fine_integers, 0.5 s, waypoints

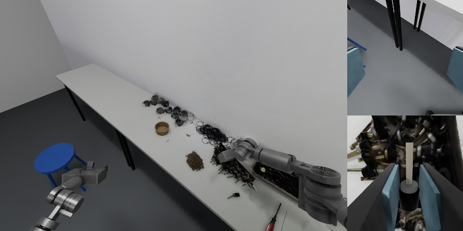R 577 -321 53, 34 4 -94, 26 -96 6, 17. L 481 397 111, 73 0 -69, 0 -100 0, 82. Base. Camera 72 1 835, 75 0 -66, 0 -100 0
57698,-32069,5340,30532,4160,5506,1728,48104,39657,11059,-28806,20,-12436,8200,0,0,0

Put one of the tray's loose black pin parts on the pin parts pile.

57753,-31948,4473,30532,4160,5506,3040,48179,39616,11116,-28808,46,-12454,8200,-1,0,6
